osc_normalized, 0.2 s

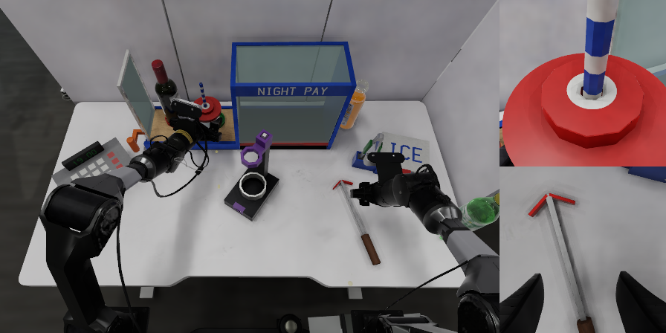R 308 -302 119, 34 1 -94, 0 -100 -1, 52. L 528 129 138, 84 -33 -43, -37 -93 1, 67. Camera -4 -9 855, 47 2 -88, 2 -100 -1

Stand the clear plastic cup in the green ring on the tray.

[0.000, 0.000, 0.000, 0.000, 0.000, 0.000, -0.04, 0.206, -0.026, -0.055, 0.005, -0.003, 0.038, -0.30]
